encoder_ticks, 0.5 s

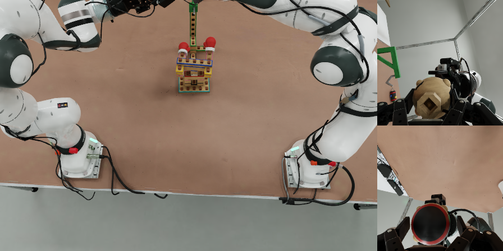R joints 48 20 5 -84 36 144 114, 459 165 468, 12 74 -66, -98 -3 -21, 84. L joints 16 -12 -31 -144 -121 95 56, 464 164 470, 20 -95 23, -22 18 96, 66. Camera -307 -3 1138, 36 2 -93, 5 -100 -1
2593,2273,2106,1091,2457,3691,3340,84,2230,1909,1692,411,669,3130,2689,66

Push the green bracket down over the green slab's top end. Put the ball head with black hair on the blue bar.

2597,2282,2101,1104,2450,3690,3351,27,2230,1909,1692,411,670,3131,2690,25
